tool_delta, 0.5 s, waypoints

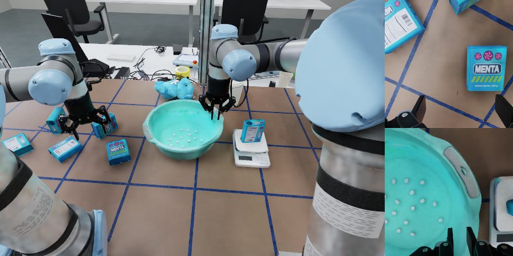R 95 519 647, 0 100 0, 100 0 -9, 21. L -346 532 546, 0 100 0, 92 0 38, 87. Camera 674, 1 67 74, 100 -1 0

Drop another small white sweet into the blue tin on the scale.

R497396609500499517499 L500500500
